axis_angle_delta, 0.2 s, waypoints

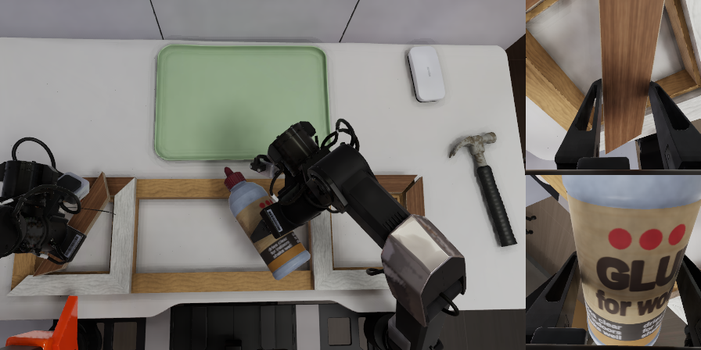R 209 -53 130, -31 44 -84, 41 -74 -54, 68. L 207 308 84, 3 -3 -100, -48 -88 1, 37. Camera 146 1 873, 21 -6 -98, -2 -100 6

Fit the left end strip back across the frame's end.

right position: 0.1 0.4 -0.5; rotation: -0.21 -0.63 0.74 6.8; gripper: 4.7
left position: -0.4 2.8 0.2; rotation: 0.02 -0.07 1.00 7.5; gripper: 1.4
